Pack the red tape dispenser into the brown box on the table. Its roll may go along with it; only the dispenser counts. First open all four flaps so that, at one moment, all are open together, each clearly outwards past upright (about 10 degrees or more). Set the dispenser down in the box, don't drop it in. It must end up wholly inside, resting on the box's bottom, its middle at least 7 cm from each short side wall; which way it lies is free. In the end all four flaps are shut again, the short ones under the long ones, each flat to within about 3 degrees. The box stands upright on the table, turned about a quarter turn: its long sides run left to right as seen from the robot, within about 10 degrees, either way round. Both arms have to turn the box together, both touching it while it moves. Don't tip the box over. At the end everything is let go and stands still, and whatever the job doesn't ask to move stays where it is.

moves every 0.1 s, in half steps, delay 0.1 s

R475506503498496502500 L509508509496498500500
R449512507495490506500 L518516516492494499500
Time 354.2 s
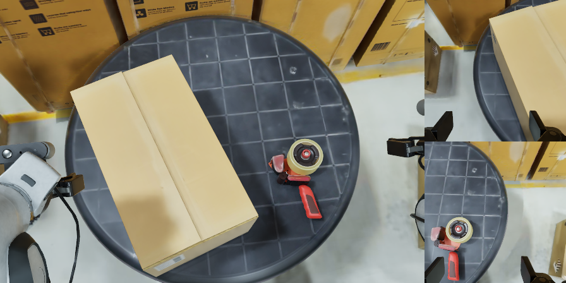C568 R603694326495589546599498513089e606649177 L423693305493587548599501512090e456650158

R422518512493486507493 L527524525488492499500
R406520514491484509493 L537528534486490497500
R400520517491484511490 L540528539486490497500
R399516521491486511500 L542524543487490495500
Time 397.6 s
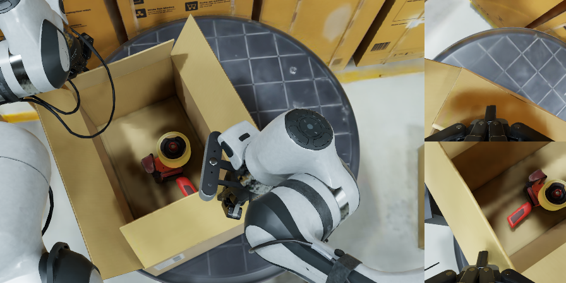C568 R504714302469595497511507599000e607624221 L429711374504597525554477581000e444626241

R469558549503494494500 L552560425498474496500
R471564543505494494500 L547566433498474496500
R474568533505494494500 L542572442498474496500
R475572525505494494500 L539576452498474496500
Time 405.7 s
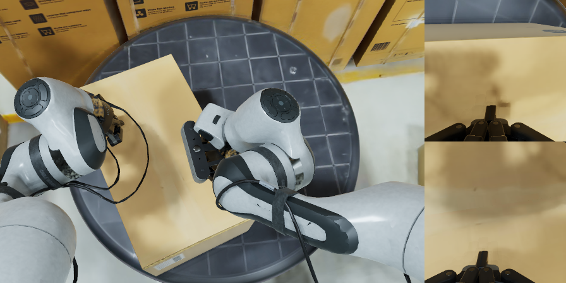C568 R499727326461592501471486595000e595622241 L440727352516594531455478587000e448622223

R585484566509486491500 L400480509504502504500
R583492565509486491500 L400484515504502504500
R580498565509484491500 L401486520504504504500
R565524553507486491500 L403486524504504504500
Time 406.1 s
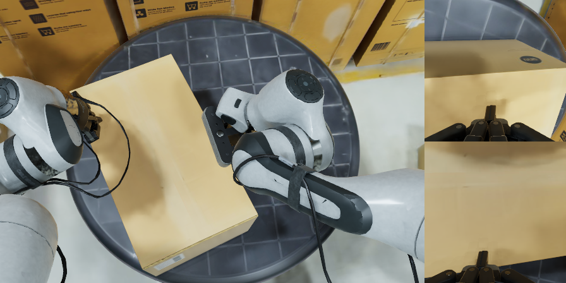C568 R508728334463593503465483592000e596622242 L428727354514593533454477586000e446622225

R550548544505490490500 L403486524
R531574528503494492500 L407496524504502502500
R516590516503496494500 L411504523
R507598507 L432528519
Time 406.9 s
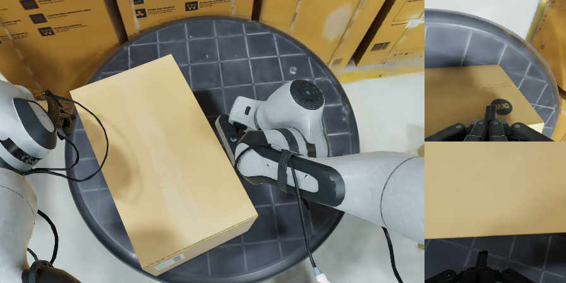C568 R514751340466594504461482590000e589625254 L410739359513593533453476585000e441625239

R492544495 L492526503506504503500
R494530495 L494512501506504503500
R492526495 L498506500506504503500
R488520495 L502500500506504503500
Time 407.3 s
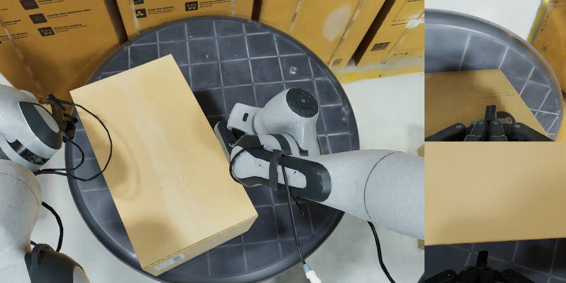C568 R514757339466594504461482590000e586626257 L410744360513593533453476585000e440626242

R487518495 L504496498506504503500
R487516493 L504496498506504505500
R488516495 L502496496506504505500
R490508495 L500492496506504503500
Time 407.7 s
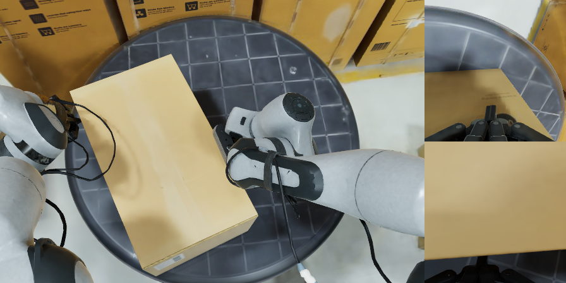C568 R513761339466594504461482590000e585627259 L412747361513593534453476585000e440627244

R487502495 L502488496504504502500
R483496492 L504484498504504502500
R479494492 L508480501504504502500
R481492494 L506480501506504503500
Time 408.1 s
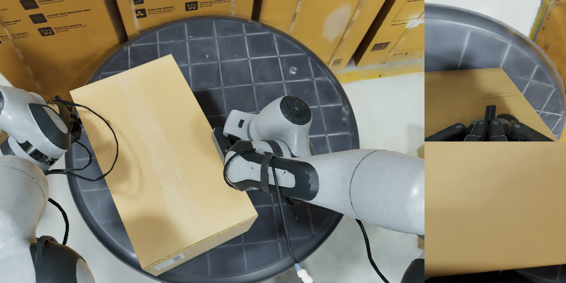C568 R512761338466594504460482590000e584627259 L413747361513593534454476585000e440627245

R486492497 L502480498504504502500
R490494499 L502480498504504502500
R492494499 L502480498504504502500
R492494499 L502480498504504502500
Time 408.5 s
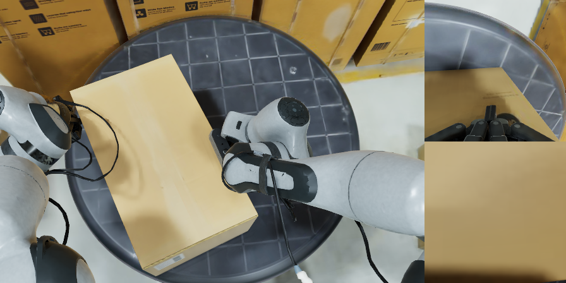C568 R511761337466594504459482589000e584627259 L413747362513593534454476585000e440627244

R492494499 L502480498504504502500
R492494499 L502480498504504502500
R492494499 L502480498504502502500
R494494501 L502482496
R496494502 L501484494
R496494500 L501488492
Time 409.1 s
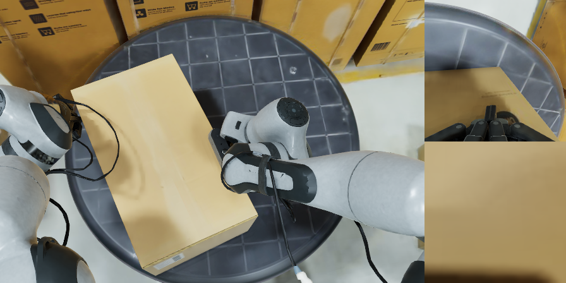C568 R510761337466594504460482590000e584627259 L413745363513593535455474585000e441626243

R496494500 L501492490
R496496500 L501498490
R496496500 L501504492
R496496500 L499508494
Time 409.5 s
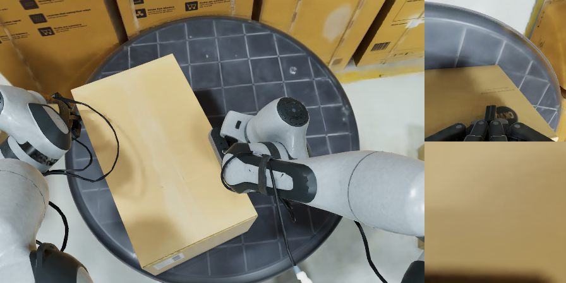C568 R510761338466594504461482590000e584627259 L413744362513592536455473585000e441626242

R496496500 L498508496
R496496500 L498508496
R498496498 L498508498
R498496498 L498506498
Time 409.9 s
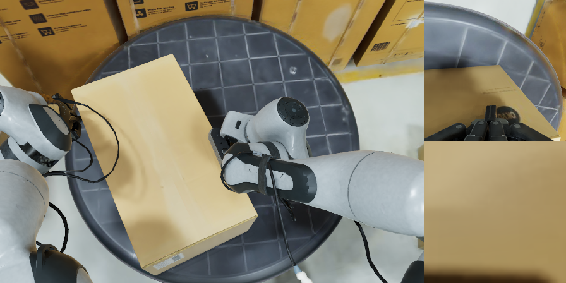C568 R510761338466594504461482590000e584627259 L414744361513593536455473585000e441626242

R498496498 L496504500
R498496498 L496502502
R498496498 L496502502
L496502504
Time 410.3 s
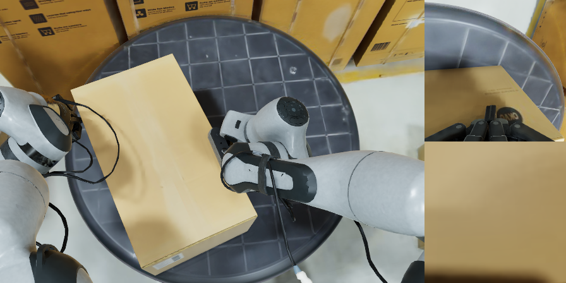C568 R510761338466594504460482590000e584627259 L414745361513593535455474585000e441626242

L496502504
L498502504
L498502504
L498502504
L498502504
L498502504
R502498496 L499500508500502500500
R503498494500504498500 L503500512
R505496488500508498500 L508498523502508500500
R508494485500512500500 L515496532502512500500
R511494477500514500500 L524496543502518500500
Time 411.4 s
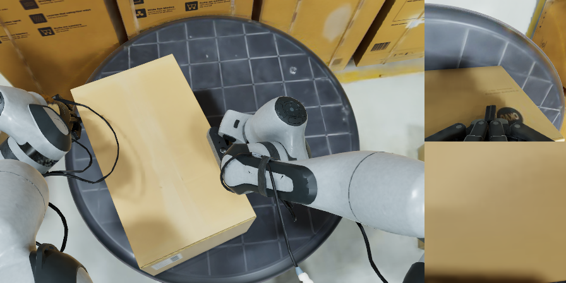C568 R509760337466594504463483591000e584627258 L413745361513593535456474586000e441626243

R515494473502516500500 L532496554502522498500
R515494469502520500500 L543496563502524498500
R518496466502522498500 L551498570502526498500
R518496462502522498500 L559500573504528496500
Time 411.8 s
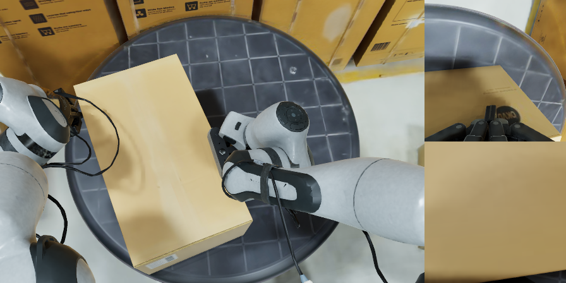C568 R510758335466594507472483594000e586626255 L415744366515593534464473589000e440627246

R516498462502522498500 L565500573504530496500
R514498461502524498500 L569502572504530496500
R514498463504524498500 L573500570503530494500
R512498465504524500500 L577500569503530494500
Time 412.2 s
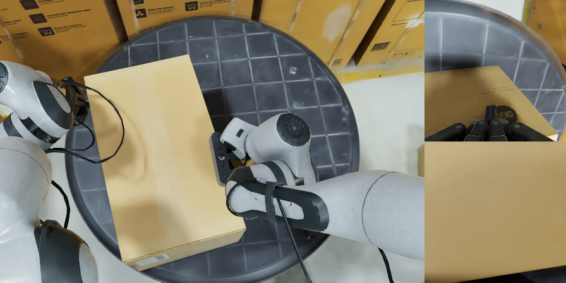C568 R511756329468594512486483598000e588624250 L420743375519593532477473593000e439630252

R510498463504522500500 L579500567503530494500
R508500465502522500500 L583502565505530494500
R506500464502522500500 L584502563505530494500
R504500466502522500500 L586500560503530494500
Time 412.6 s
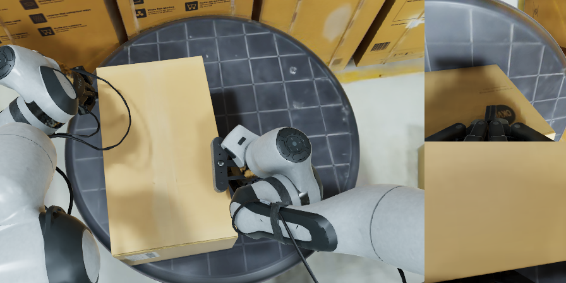C568 R511755325470594515497483599000e591623246 L426743382523592530488472595000e439633257

R501498470504522500500 L588498558503530494500
R501496472504522500500 L591500556503532494500
R501496474504524500500 L593500554502532496500
R500496478504524500500 L593500552502532496500
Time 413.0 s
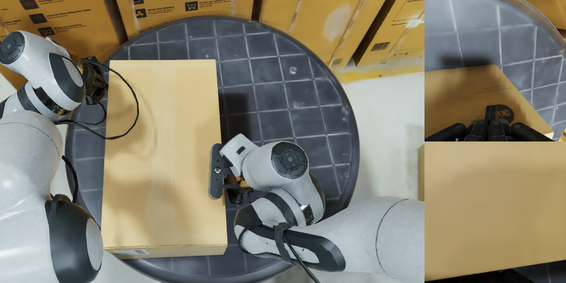C568 R510754320472594518508484598000e592623243 L432743387527592528498471596000e439635262

R498496482504524500500 L595498550502530496500
R498494484502522502500 L595500548502530496500
R496494485500522504500 L596502547503530494500
R493492487499520506500 L598502545503532494500
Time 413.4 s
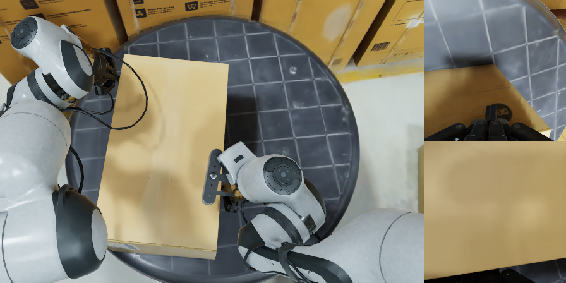C568 R509753316475594521520484597000e593623239 L440742393530592526509471595000e439638266

R493492487497520508500 L600504543503532494500
R491492489497520508500 L600504539502532496500
R491492491497522510500 L601502537502532496500
R489490491495524510500 L603502533502532496500
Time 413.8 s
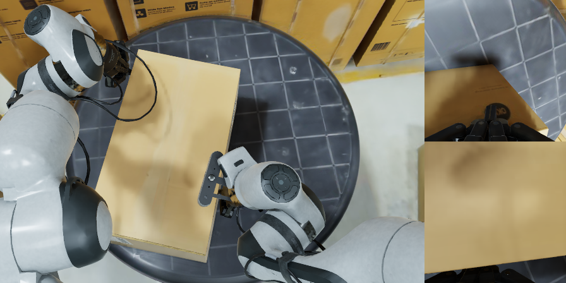C568 R507752313474594521532488594000e594622237 L449742398533592522522469593000e440642271

R487490491495524510500 L605502531503532494500
R485490490495524512500 L605502529503532494500
R483488492495524512500 L604502527501532494500
R483488494495522512500 L604502525500532496500
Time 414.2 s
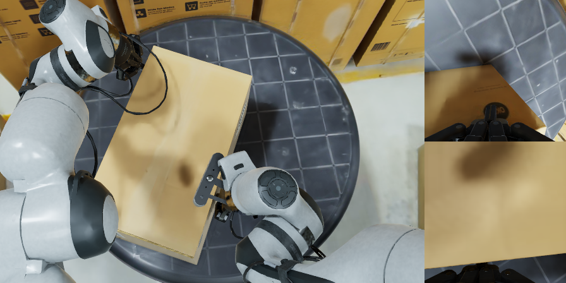C568 R506751310474594521541492591000e594622235 L456742402535592520532468589000e441645274

R480488496495522512500 L604502523502532496500
R480488498495524512500 L606502522502532496500
R478488500495524512500 L607502520503532494500
R475486503495524512500 L605500515503532494500
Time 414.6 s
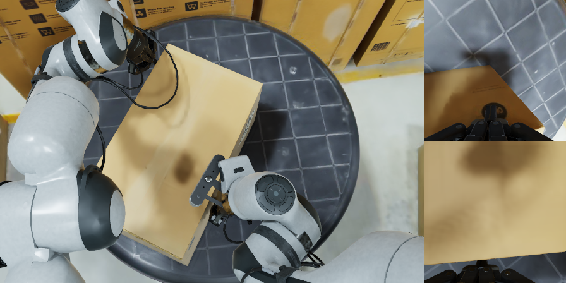C568 R503750307473594520551496586000e594622234 L465742405536592516542468585000e443649278

R473486507495524512500 L605502513503532494500
R473484511495524512500 L603500511503532494500
R470482513493524511500 L602500509502532496500
R470482517493524511500 L602500507502532496500
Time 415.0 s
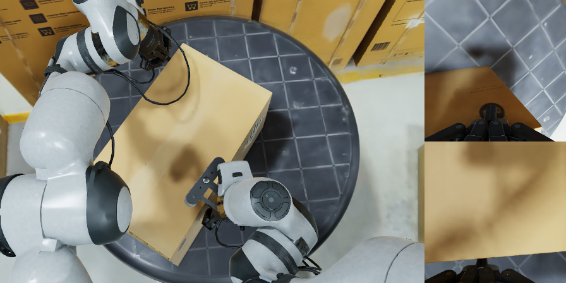C568 R500749304472594520561501579000e594623233 L475742407538591513552467579000e445652281

R470482519493524511500 L602500505503532494500
R470482521495524512500 L604502503503532494500
R467484523495524513500 L602502503503532494500
R467484527493524513500 L601500499503532494500
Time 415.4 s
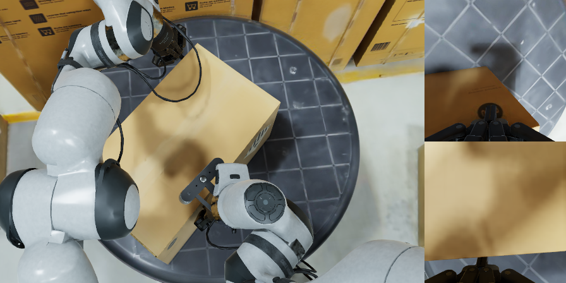C568 R497747302472594520569506572000e594623232 L484742408540591510561466572000e447655284

R467484529493526513500 L601500497503532494500
R467486531493526513500 L601498495503532494500
R464488532495526513500 L599498493503534494500
R462490534495524513500 L600498489503534494500
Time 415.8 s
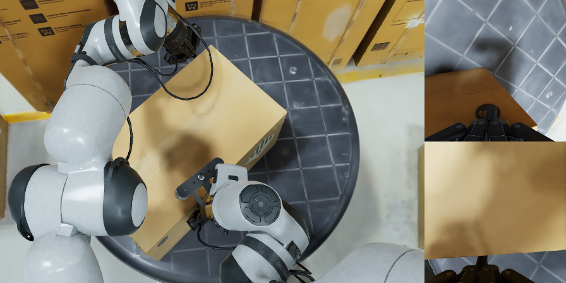C568 R493745301470593520578512562000e593623232 L494741408541591506570465562000e450659286

R462490536494524515500 L598498486505532494500
R461492540494524515500 L598498484505532494500
R459492542494524517500 L598498482503532494500
R459494544494524517500 L597498478503532494500
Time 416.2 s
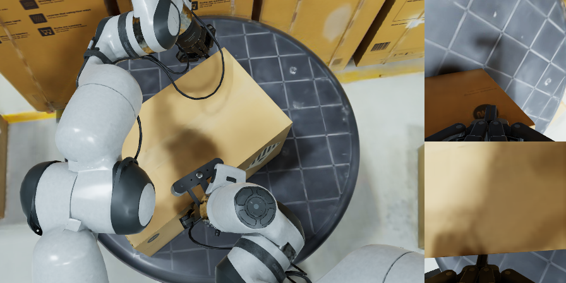C568 R490743301469593521583516554000e592623232 L502741407541591504576463554000e452662288

R459494546494524517500 L595498478503532494500
R461494548494526517500 L595498474503532494500
R460496550494526517500 L594500472503534494500
R460496552494524517500 L594500468503534494500
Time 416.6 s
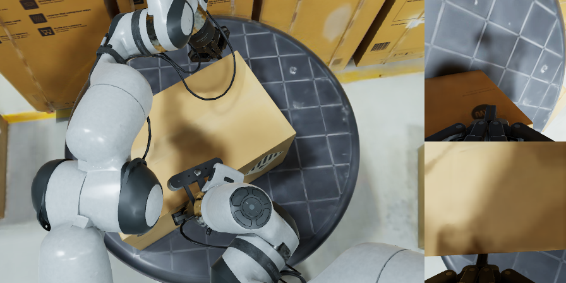C568 R485742301466592521587522544000e591623233 L511740406542591501581462544000e455664289

R462496554494524517500 L594502466503534494500
R464496556494524517500 L593502462501534494500
R466498559494524515500 L591502460501534494500
R466498559494524515500 L589500457501534494500
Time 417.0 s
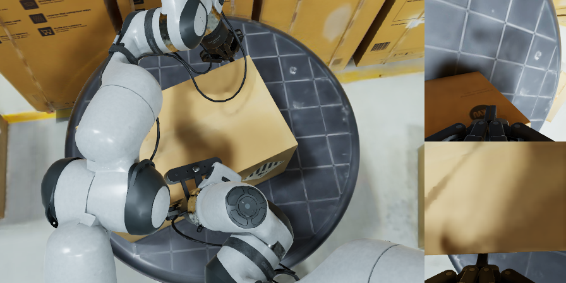C568 R480740303463590522590529532000e589623235 L520740403542591498586460531000e458666289

R467498563496524516500 L587500457501532494500
R467498565496524516500 L585500455501532494500
R469498565496524516500 L584502453501534494500
R471498567494524515500 L582502450503534492500
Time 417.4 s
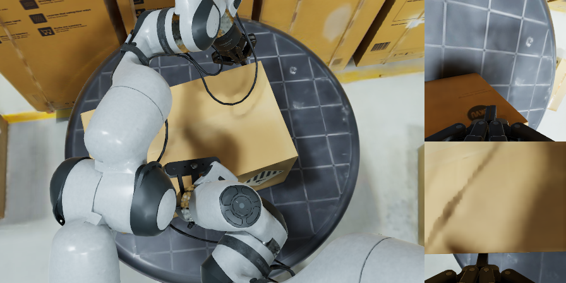C568 R477739304461589524591534522000e587623238 L527740400542590496589459522000e461666289

R472498569494522515500 L580502448503534492500
R481500566497516514500 L565502457501526494500
R488504559499510510500 L550504463498520496500
R499506542499506508500 L534504480496514496500
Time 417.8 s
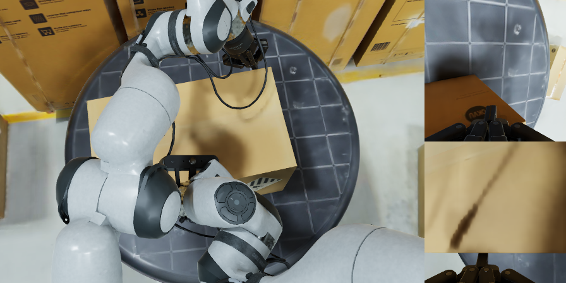C568 R473738307459588525591539514000e586624240 L533739397543590493590458513000e462667289

R507508527499504506500 L525504495496512496500
R534508518499504506500 L512482501496512496500
R561508509502504504500 L501460508498512496500
R598484509 L487422505500510496500
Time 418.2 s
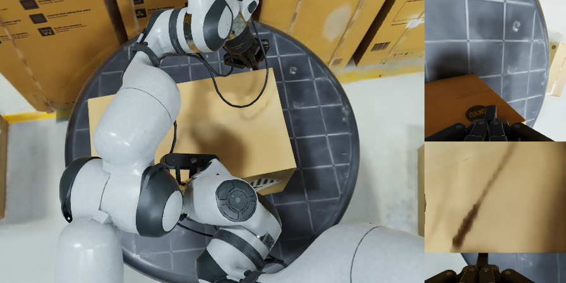C568 R474738306458588523591541511000e587623238 L533738397543590490590458512000e463669290

R626456508506500501500 L478388502502508496500
R646424512508500501526 L462372482504506496527
R656406513508500501526 L450366460504506496527
R620428509506500501540 L464400458502506496540
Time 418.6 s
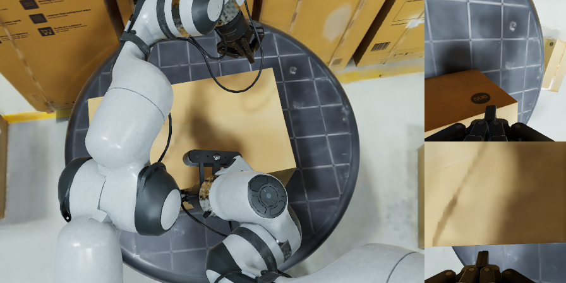C568 R489731307458587524591541510013e596624227 L526723398543590491590458511015e461666289

R620430511504498500540 L461406433500506496540
R619432513504498500533 L458410419500508496531
R623428517502498500540 L456406409499508494540
R624422521502498502540 L450400404499508492536
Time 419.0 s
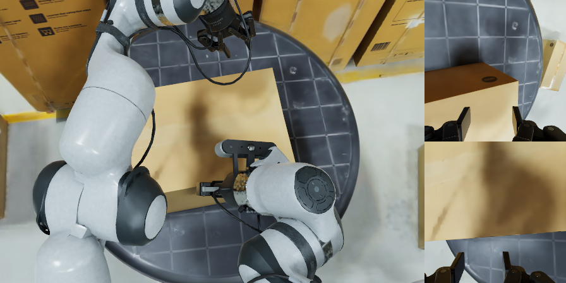C568 R506717308458587525591541510065e611628210 L516708390542591491591459511065e455653281

R595446518504496500530 L468426422499506492531
R565472517506496501518 L490456443501506492517
R538500516506496499506 L510484461499506492500
R526514517504496496500 L525498473499508490500
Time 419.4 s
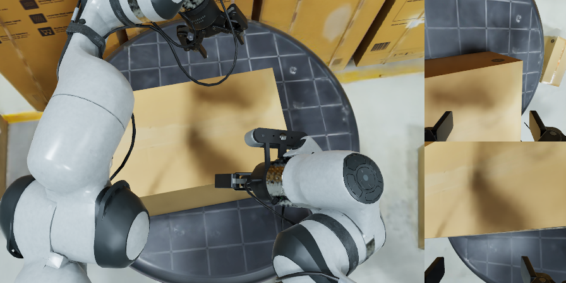C568 R513709308456586525590543510089e617631203 L510700384540591491591461511090e452646275

R522518520502496496500 L528500483499508490500
R520514520 L528496487501506490500
R516510520 L521492492503504492500
R510506517 L512490497503502494500
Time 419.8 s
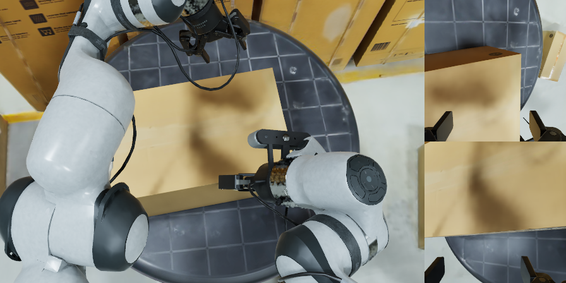C568 R516711309457587525590541512089e618632202 L513702382543589489590458510090e452645274

R503502510 L504492498
R497502506 L500494500
R496502504 L498496500
R496500504
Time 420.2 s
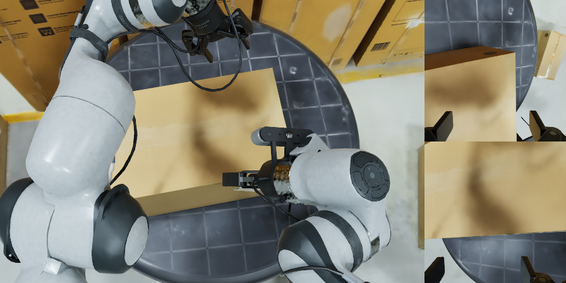C568 R517711310457587525590541512089e617632202 L514700382544589490590456509090e452644273

R496500502
R496498502
R496498500
R496496500
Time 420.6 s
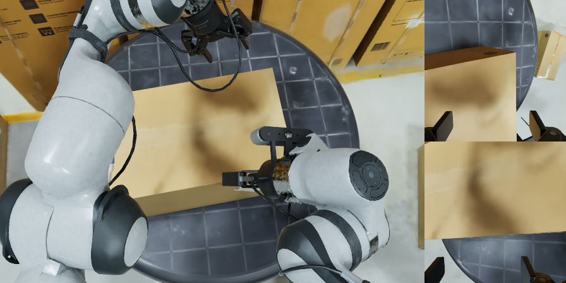C568 R517712310457587526591541512089e617632202 L513700382544589490590456509090e452644273

R496496500
R496498500
R496498500
R496498498
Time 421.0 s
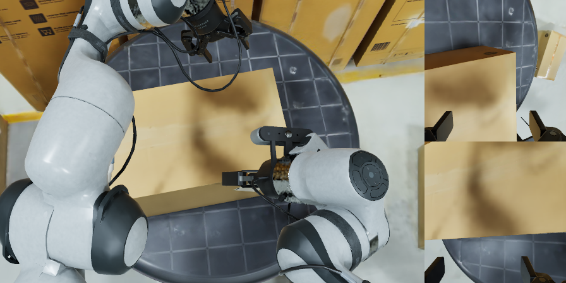C568 R517712310457587526590541512089e617632202 L513700382544589490590456509090e452644273

hold
hold
hold
hold
